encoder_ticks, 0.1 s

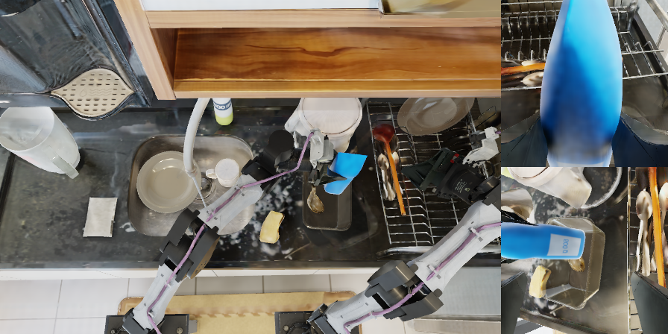R joints -52 112 123 -81 -55 -27, 337 -448 466, 77 36 -53, 2 -84 -54, 87. L joints -41 137 110 27 55 1, 380 -293 386, -11 -99 0, -99 11 -1, 45. Camera 35 -47 1291, 36 -1 -93, -2 -100 0
1458,3322,3446,1124,1418,1743,87,1577,3604,3300,2351,2671,2055,45

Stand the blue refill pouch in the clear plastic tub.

1458,3322,3446,1124,1418,1743,87,1575,3650,3273,2398,2663,2066,0
